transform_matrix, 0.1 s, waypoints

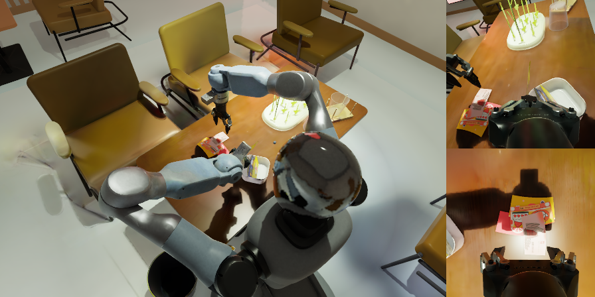R 605 -194 104, -6 0 -100, 100 7 -6, 80. L 398 -166 146, 40 -63 -67, -92 -29 -28, 1. Camera -105 327 1098, 49 -36 -79, -59 -81 1
right matrix: -0.069 0.996 -0.064 0.605 0.998 0.069 0.000 -0.194 0.004 -0.064 -0.998 0.104; gripper: 0.080
left matrix: 0.017 -0.916 0.401 0.398 -0.726 -0.287 -0.625 -0.166 0.688 -0.281 -0.669 0.146; gripper: 0.001

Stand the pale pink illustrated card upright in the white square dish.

right matrix: -0.079 0.995 -0.062 0.613 0.997 0.079 -0.001 -0.194 0.004 -0.062 -0.998 0.089
left matrix: 0.217 -0.909 0.356 0.378 -0.645 -0.407 -0.647 -0.171 0.733 -0.089 -0.674 0.147; gripper: 0.000
